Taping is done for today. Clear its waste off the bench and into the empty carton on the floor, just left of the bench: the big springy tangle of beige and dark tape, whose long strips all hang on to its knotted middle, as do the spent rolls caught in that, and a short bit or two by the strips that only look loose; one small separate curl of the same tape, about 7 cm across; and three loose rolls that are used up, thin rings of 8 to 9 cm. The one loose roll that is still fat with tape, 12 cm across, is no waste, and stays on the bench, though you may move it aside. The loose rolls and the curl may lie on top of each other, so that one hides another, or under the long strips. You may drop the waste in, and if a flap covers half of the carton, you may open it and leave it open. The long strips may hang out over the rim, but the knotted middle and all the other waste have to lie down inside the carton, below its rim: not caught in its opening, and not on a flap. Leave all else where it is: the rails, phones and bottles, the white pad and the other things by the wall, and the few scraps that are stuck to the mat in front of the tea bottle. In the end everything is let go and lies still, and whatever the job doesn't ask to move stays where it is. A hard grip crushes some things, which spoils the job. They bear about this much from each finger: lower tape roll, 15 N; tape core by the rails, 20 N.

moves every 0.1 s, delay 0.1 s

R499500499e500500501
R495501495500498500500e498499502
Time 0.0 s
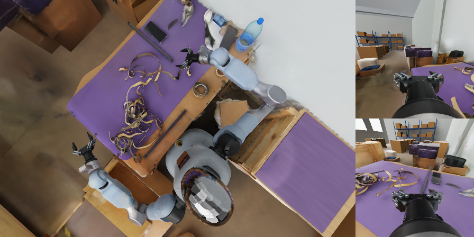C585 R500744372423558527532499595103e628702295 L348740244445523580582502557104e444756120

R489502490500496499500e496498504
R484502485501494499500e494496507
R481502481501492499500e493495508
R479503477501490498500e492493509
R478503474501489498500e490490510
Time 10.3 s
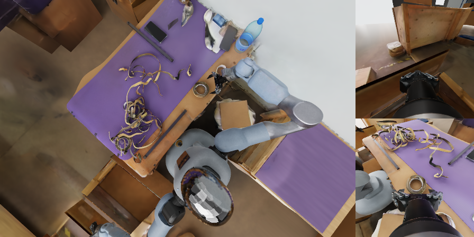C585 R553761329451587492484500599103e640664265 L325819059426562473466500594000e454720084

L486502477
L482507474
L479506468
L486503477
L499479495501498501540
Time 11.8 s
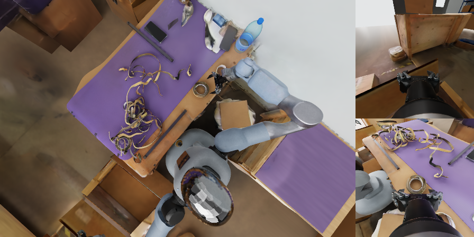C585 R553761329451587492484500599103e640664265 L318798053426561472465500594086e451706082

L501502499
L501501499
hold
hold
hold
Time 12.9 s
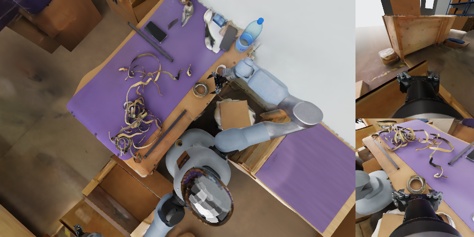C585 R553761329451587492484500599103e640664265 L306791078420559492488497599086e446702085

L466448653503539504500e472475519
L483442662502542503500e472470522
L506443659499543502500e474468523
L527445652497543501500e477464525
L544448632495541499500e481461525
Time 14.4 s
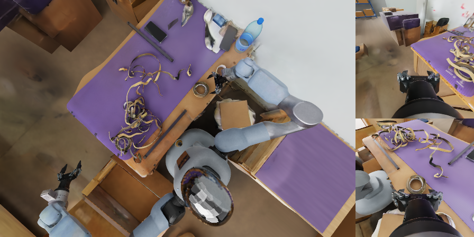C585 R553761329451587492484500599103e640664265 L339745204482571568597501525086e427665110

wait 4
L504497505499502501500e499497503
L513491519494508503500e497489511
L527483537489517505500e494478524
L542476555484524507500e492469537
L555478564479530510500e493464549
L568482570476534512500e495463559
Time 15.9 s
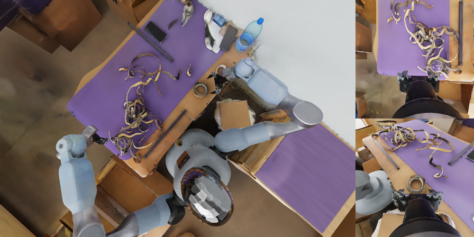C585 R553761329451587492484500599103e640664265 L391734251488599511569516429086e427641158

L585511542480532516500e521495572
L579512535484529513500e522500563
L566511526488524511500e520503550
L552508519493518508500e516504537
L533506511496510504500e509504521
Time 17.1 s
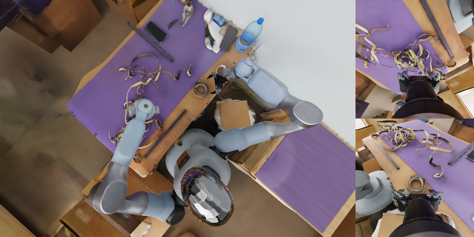C585 R553761329451587492484500599103e640664265 L434740271460592493517500401086e439640195

L502527502500493495500e502507512
L502527502500493495500e504505512
L499528504501491496500
L500526502500492496500
L498522500500497498500
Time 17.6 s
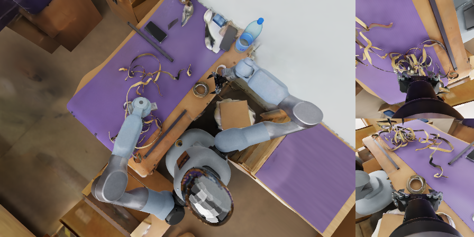C585 R553761329451587492484500599103e640664265 L436756272471595489532499405086e438645201

L495520499e501504506
L494520496e502502505
L494515496
L497512498
L499508498
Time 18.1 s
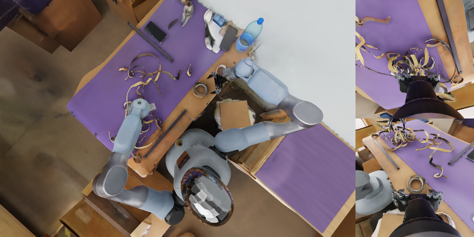C585 R553761329451587492484500599103e640664265 L434763272471595490533499405086e437648202

L498507498
L498507499
L498508498
L497508498
L497509498
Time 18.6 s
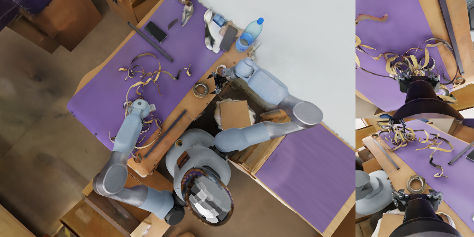C585 R553761329451587492484500599103e640664265 L433766272471595489532499405086e436650203

L498507498
L499503498499499500460
L499501499500499500460
L499501500500500500460
L500501500500500500460
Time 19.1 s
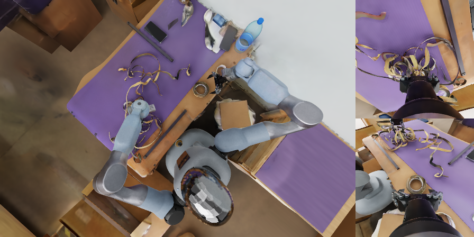C585 R553761329451587492484500599103e640664265 L432768271471595489533499406061e435651203

L500501500500500500460
L499501500500500500460
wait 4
L496481498
L492461497
L486449497
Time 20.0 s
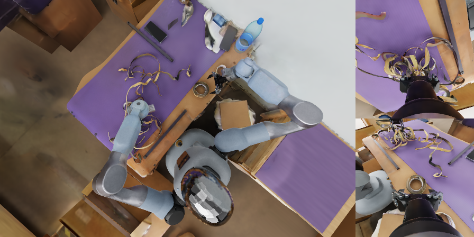C585 R553761329451587492484500599103e640664265 L431762269472595488533497406061e436648200

L484449497
L479452493
L476454491e510474477
L474455489e512475478
L473454488
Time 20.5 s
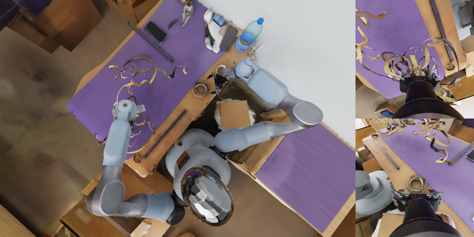C585 R553761329451587492484500599103e640664265 L422742266472595488532498405061e439637191

L473455488
L473456489
L484472494
L494489499e506493497
L500498500e506496501
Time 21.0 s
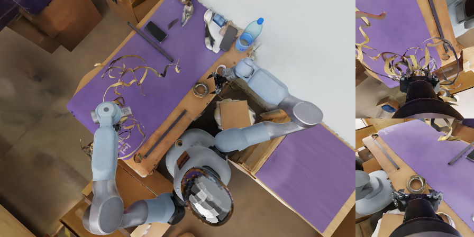C585 R553761329451587492484500599103e640664265 L412725261472595489533499406061e440631182

L500497500
L501497501
L501497501
L501497501
L501498500
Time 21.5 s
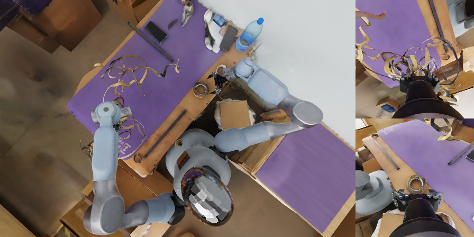C585 R553761329451587492484500599103e640664265 L411725260471595489533499406061e442630182

hold
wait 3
L497500501e500500500
L488500502501501503490e501499499
L475501502503502506490e501498497
L463500501503504508490e502497495
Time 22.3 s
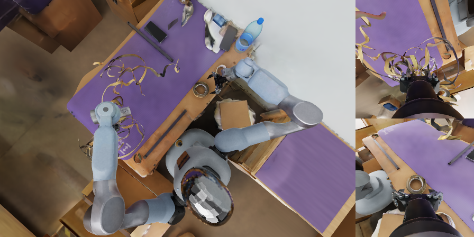C585 R553761329451587492484500599103e640664265 L408724262468594491531501405061e442630182

L452498500504505509490e502496494
L445497500505505510490e502496492
L439495497505506512490e502495491
L437493495505508512490e503495490
L436491492504509512490e503494489
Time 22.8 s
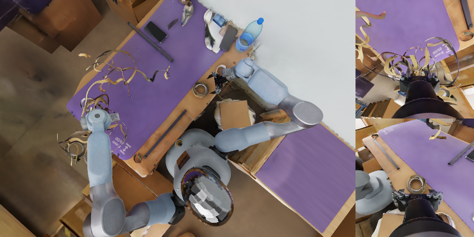C585 R553761329451587492484500599103e640664265 L379722264449586507515516402061e444627178

L438490488504510511490e503494489
L442491484503511510490e504494488
L446492478502511508490e504494487
L453494474502511506490e504494487
L459495469502510504490e505494486
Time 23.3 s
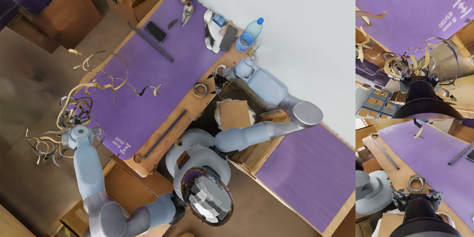C585 R553761329451587492484500599103e640664265 L354718260440577523492523403060e445625173

L468498465502510502490e505494486
L475500462502510500490e505494486
L482503458501509498490e505495486
L488504456501507496490e505495487
L494504455502506495490e505496488
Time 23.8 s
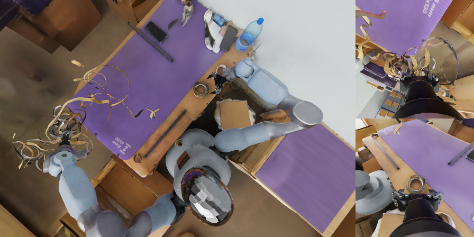C585 R553761329451587492484500599103e640664265 L342718242448576539471527408060e448622166

L498504455502505494490e505496488
L502504457503503493490e504497489
L505503460503502493490e504497490
L507503464503501493490e503497491
L506502469503500494490e502498492
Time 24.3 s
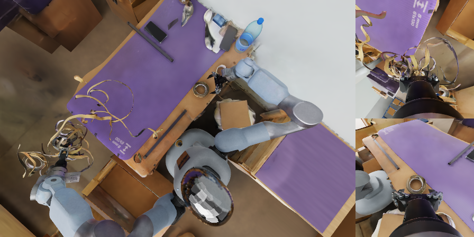C585 R553761329451587492484500599103e640664265 L344719225460579547467535412060e450620161

L506501475502500495490e502499493
L504500481502500496490e501499495
L502500489e501500497
L499500494e500500498
hold
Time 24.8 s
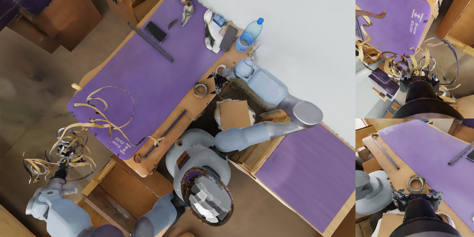C585 R553761329451587492484500599103e640664265 L347720216466580549469540414060e451619159

hold
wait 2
L498499497e500500498
L495497492500500502490e500500495
L490493484500501504490e500500490
L486490476499502506490e500500485
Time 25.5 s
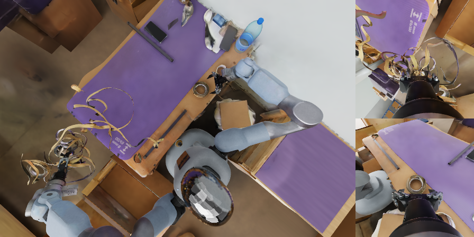C585 R553761329451587492484500599103e640664265 L346719213465579550468539414060e451619157

L481488469499501507490e500501480
L479485464499502508490e500501477
L479486457498503509490e501502473
L480487452498503509490e501503470
L483490448497504509490e501505468
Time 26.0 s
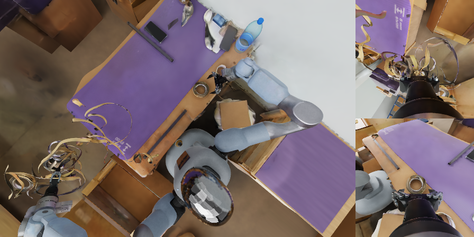C585 R553761329451587492484500599103e640664265 L337714195457576549458531415060e451620146

L486494445496505508490e502507467
L491499444496506507490e501509465
L495505442495507507490e502511464
L500511442495508505490e502513465
L506517444494509503490e501515465
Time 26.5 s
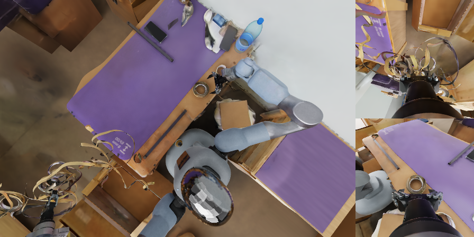C585 R553761329451587492484500599103e640664265 L333715167454575548444517419060e451625128

L510524445494509502490e501517466
L516528449494510500490e501518468
L521534451494511498490e500520470
L523536455494511497490e500521472
L526538458494511496490e499521474
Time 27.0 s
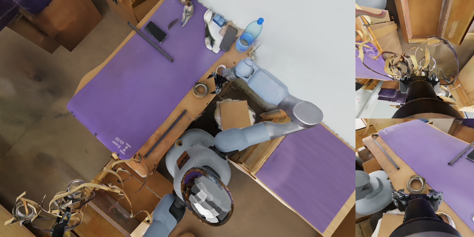C585 R553761329451587492484500599103e640664265 L342730140464581547428508431060e452634112

L528538463495511495490e499520477
L529537467495510494490e499520480
L528535471495510494490e499518483
L526530475496509495490e499516486
L523526479497507495490e499514488
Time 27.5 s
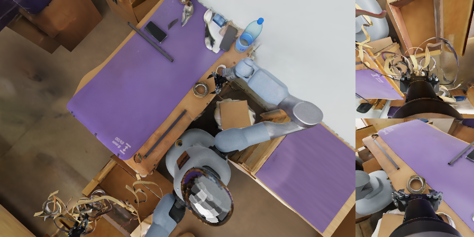C585 R553761329451587492484500599103e640664265 L357750122482589543416509447060e451644101

L519521483497506495490e499512491
L513515488498505497490e499509494
L507508494e500505496
L503503497e500502498
hold
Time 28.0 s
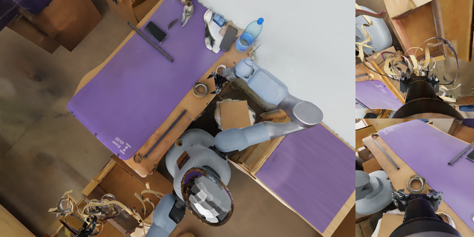C585 R553761329451587492484500599103e640664265 L365758115491591541412512453060e451649097

hold
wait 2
L501508494499499499490e498505498
L506530478496497497490e496517491
L515561459493494494490e494533482
L525589450490494492490e491549478
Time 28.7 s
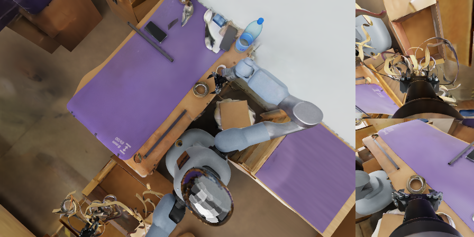C585 R553761329451587492484500599103e640664265 L368771106493594535415513449060e449658094

L534610451487496490490e487562480
L539620461484501488490e482571487
L539620474482507489490e477575498
L529609489482512492490e474572509
L517593500482517494490e472565520
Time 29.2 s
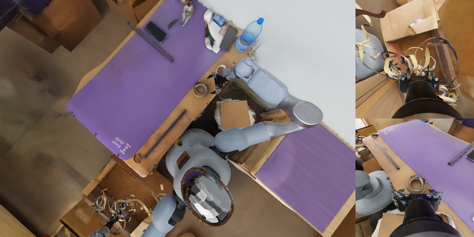C585 R553761329451587492484500599103e640664265 L386831087512599503413511452060e440688091

L501574509483520497490e472556528
L488554514485519500490e475543530
L482533514489516502490e481529526
L485516509494510502490e489515516
L493505501497504501490e496505507
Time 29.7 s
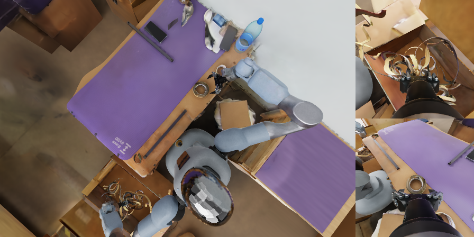C585 R553761329451587492484500599103e640664265 L383856093510597478403504477060e429709101

L497500497
L499500497
hold
hold
L500515498
L500530498
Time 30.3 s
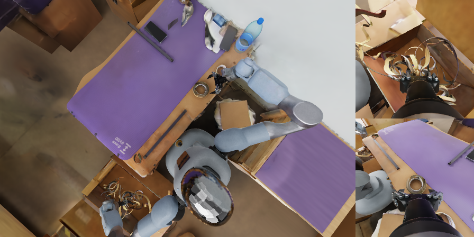C585 R553761329451587492484500599103e640664265 L381858093508597476402503479060e428714104

L502532497
L500531493
L498533493
L500531494
L500516493499499500533
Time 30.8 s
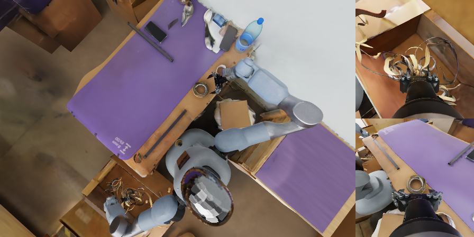C585 R553761329451587492484500599103e640664265 L382874094508597476402503480060e426726112

L499503493499499500533
L499499497499500500529
L501501501500500500511
hold
hold
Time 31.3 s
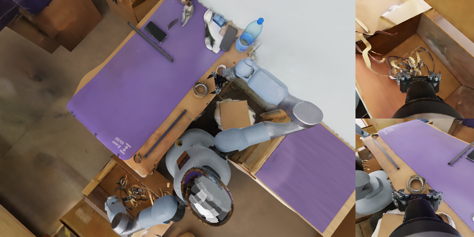C585 R553761329451587492484500599103e640664265 L381876092508597475402503479092e427729115

hold
hold
L499482505
L497464509
L493454512
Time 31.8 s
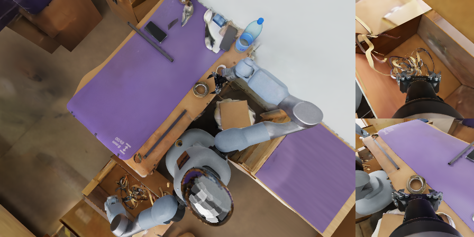C585 R553761329451587492484500599103e640664265 L381870093508596475402503479092e427725112

L497456516
L499475512
L499493506
hold
hold
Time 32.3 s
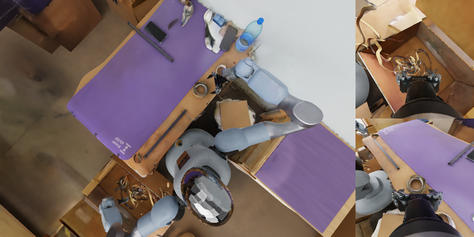C585 R553761329451587492484500599103e640664265 L380859096508597476402503479092e427714106

hold
L502505513504494499500
L504510525508487497500
L504513529508485497500
L502513526508485498500
L504513527508485497500
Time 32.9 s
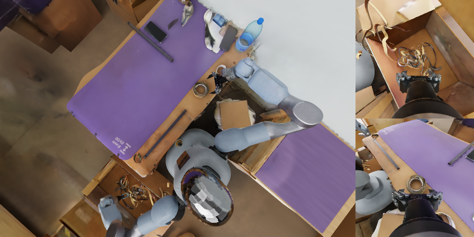C585 R553761329451587492484500599103e640664265 L382863108515598489408510463092e426718109

L504512526508484497500
L503513526508484497500
L504513525508485497500
L504513526508485497500
L504513525508484497500
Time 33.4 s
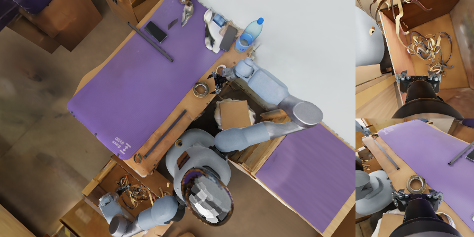C585 R553761329451587492484500599103e640664265 L385869124522597510422524441092e426727114

L504514526508484497500
L504514525508484497500
L509508521504491499500
L514503516
L514499516
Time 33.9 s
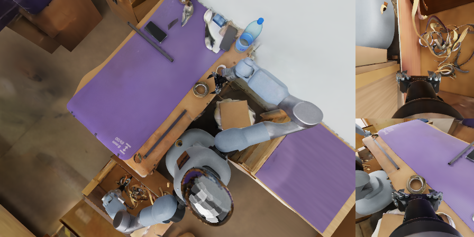C585 R553761329451587492484500599103e640664265 L388875137521594526438533429092e428734116

L511499513
L504484504
L499468498
L491460493
L489460491
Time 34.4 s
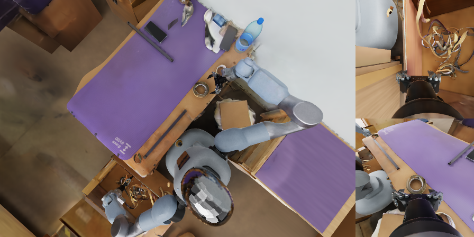C585 R553761329451587492484500599103e640664265 L389865137521594526438534429092e428724109

L490461490
L490460490e500470488
L493476495e499482494
L498493498
L502500501
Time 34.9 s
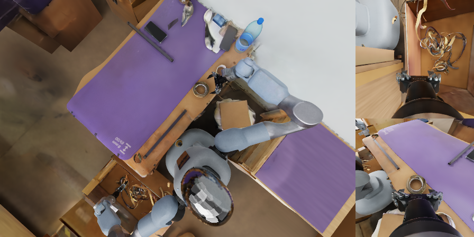C585 R553761329451587492484500599103e640664265 L385851133521594527438534429092e429713103

hold
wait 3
L500498501501500500500e501499499
L498491503502498501500e503495494
L493481506504497503500e507487488
L488470510506495505500e511479483
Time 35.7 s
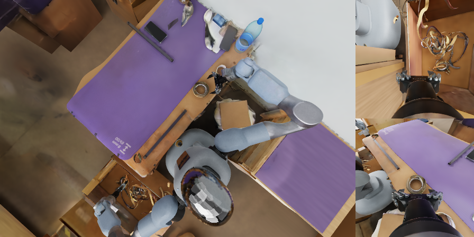C585 R553761329451587492484500599103e640664265 L385849135520594529439535429092e430711101

L484458516507495507500e514472479
L482446520507496509500e517465477
L480433526508496511500e520458478
L481422532508498512500e522452480
L483412538507501513500e523448485
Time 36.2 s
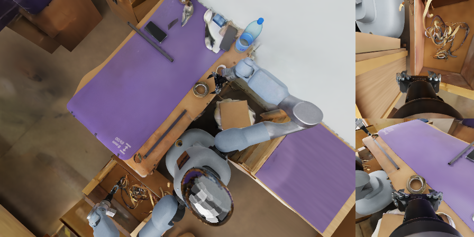C585 R553761329451587492484500599103e640664265 L374818145500590543440534428092e439691091

L491406545505503513500e523442491
L502406550503506513500e523439498
L516411557501510512500e522438505
L531420560498512511500e521439512
L545434561496514509500e520441518
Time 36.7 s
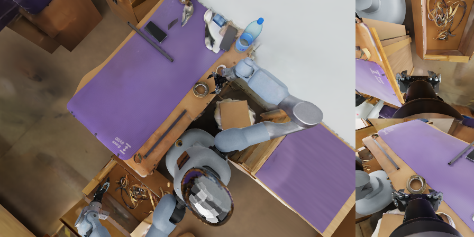C585 R553761329451587492484500599103e640664265 L374775167485587547428523435092e450664089

L557450558493516507500e518445524
L565467550491517506500e516449528
L571482540490517504500e515454530
L570494529490515502500e513461530
L563501519490513502500e510468528
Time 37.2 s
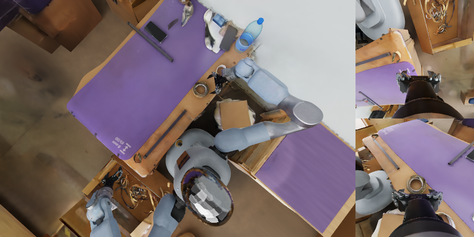C585 R553761329451587492484500599103e640664265 L403755192487591539411507454092e459638101

L553506510490511501500e508475525
L541507505493509500500e505483519
L524505501496505500500e503490511
L509502500e502496505
hold
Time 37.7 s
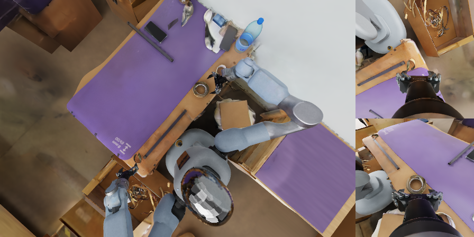C585 R553761329451587492484500599103e640664265 L424757196491595530406501467092e462628111

hold
hold
hold
L502513503500500500473
L504526505500500500473
L510534506499501499460e469504522
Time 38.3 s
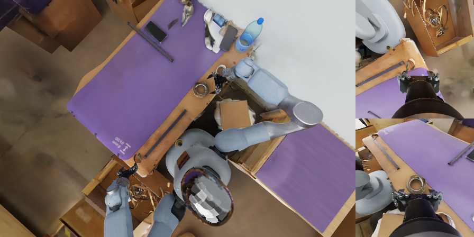C585 R553761329451587492484500599103e640664265 L423760197489595530406500467077e459629112

L510534506499501499467e468506523
L506532505499500499477
L502528507500500498491
L500522506
L498517504
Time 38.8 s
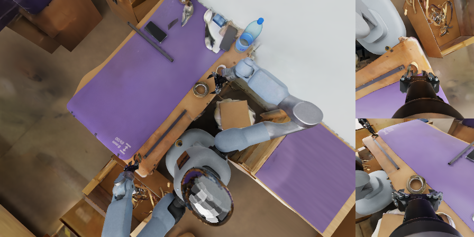C585 R553761329451587492484500599103e640664265 L425776200490595529405501468037e444634121

L499509502500500500464
L500500500500500500464
L500500500500500500476
L500502500
L501501498
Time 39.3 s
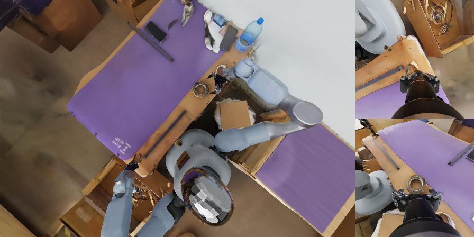C585 R553761329451587492484500599103e640664265 L425776201490595530405500468003e442635122

L501501498
L501501498
L501501498
L498478495
L495455492
L487442494
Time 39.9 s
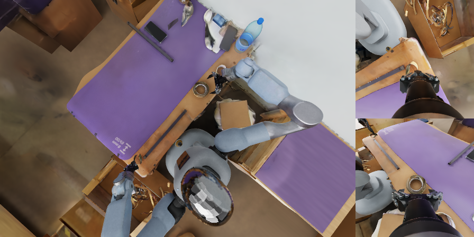C585 R553761329451587492484500599103e640664265 L426771199492595529405502468003e446632120

L486441493
L489464497e538481500
L492487500e516488508
L498500498
hold
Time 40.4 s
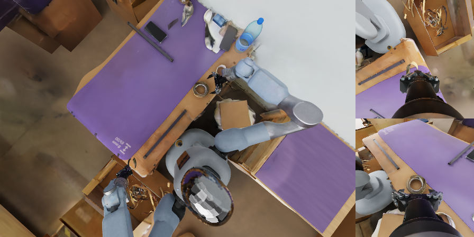C585 R553761329451587492484500599103e640664265 L422754197490595529405500468003e465624116

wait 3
L493499499500498501498e500501499
L477498496501493504498e498503497
L455497490503486507498e495506493
L436497480503480509498e493510489
L424497466502475511498e491512487
